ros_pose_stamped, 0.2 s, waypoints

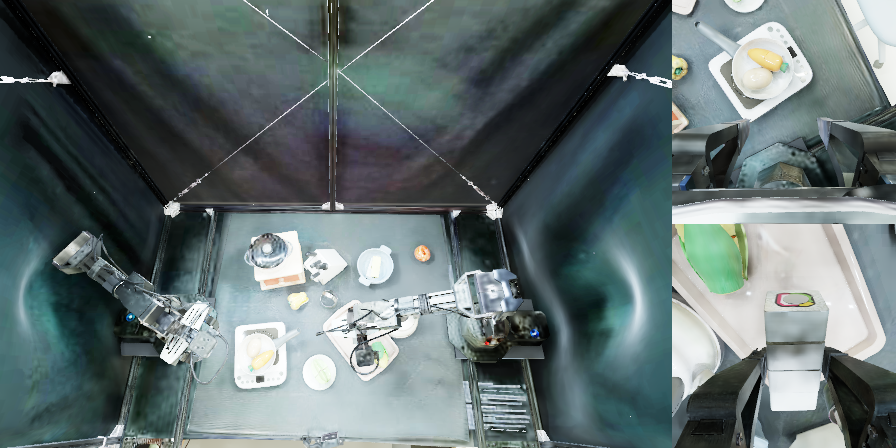R -15 -81 72, 0 -2 -100, -14 99 -2, 38. L -85 315 225, -17 -33 -93, -89 46 0, 63. Camera -241 -15 1249, 44 0 -90, 1 -100 0
right_pose: {position: {x: -0.0152, y: -0.0811, z: 0.0715}, orientation: {x: -0.069, y: 0.998, z: -0.010, w: 0.001}}
right_gripper: {position: 0.0376}
left_pose: {position: {x: -0.0848, y: 0.3152, z: 0.2249}, orientation: {x: 0.509, y: -0.840, z: 0.098, w: 0.159}}
left_gripper: {position: 0.0630}

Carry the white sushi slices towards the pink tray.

right_pose: {position: {x: -0.0134, y: -0.0732, z: 0.0568}, orientation: {x: -0.060, y: 0.998, z: -0.003, w: -0.001}}
right_gripper: {position: 0.0326}
left_pose: {position: {x: -0.0846, y: 0.3154, z: 0.2244}, orientation: {x: 0.509, y: -0.840, z: 0.097, w: 0.158}}
